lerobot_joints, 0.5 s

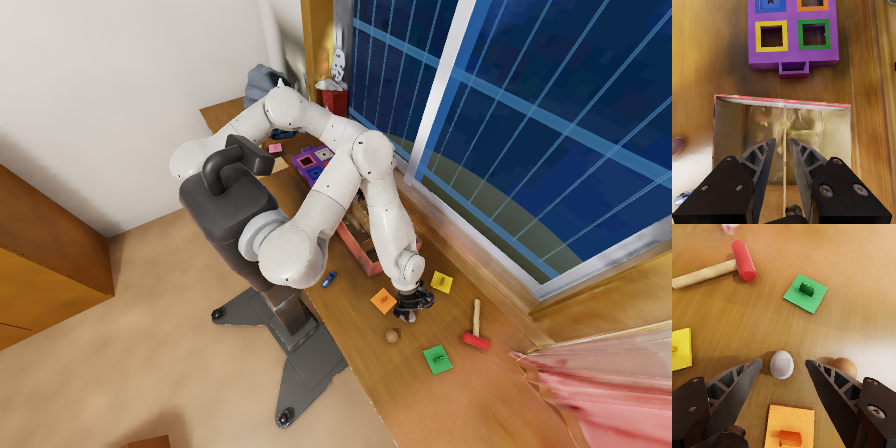R joints 23 -102 -129 -123 -100 14 10, 239 -448 61, 1 -41 -91, -100 -4 0, 59. L joints -24 -102 43 -66 128 -42 65, 432 -47 155, 6 21 -98, 96 -27 0, 18. Camera -110 -435 913, 41 40 -82, 70 -71 0
{"right_j1.pos": 22.9, "right_j2.pos": -101.9, "right_j3.pos": -128.9, "right_j4.pos": -123.1, "right_j5.pos": -99.5, "right_j6.pos": 14.3, "right_j7.pos": 9.7, "right_grip.pos": 72, "left_j1.pos": -23.6, "left_j2.pos": -101.7, "left_j3.pos": 42.8, "left_j4.pos": -65.6, "left_j5.pos": 128.0, "left_j6.pos": -41.9, "left_j7.pos": 65.5, "left_grip.pos": 22}

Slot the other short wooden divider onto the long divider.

{"right_j1.pos": 19.1, "right_j2.pos": -98.2, "right_j3.pos": -126.3, "right_j4.pos": -119.7, "right_j5.pos": -99.4, "right_j6.pos": 11.2, "right_j7.pos": 11.7, "right_grip.pos": 72, "left_j1.pos": -23.6, "left_j2.pos": -101.7, "left_j3.pos": 42.8, "left_j4.pos": -65.6, "left_j5.pos": 128.0, "left_j6.pos": -41.9, "left_j7.pos": 65.5, "left_grip.pos": 24}
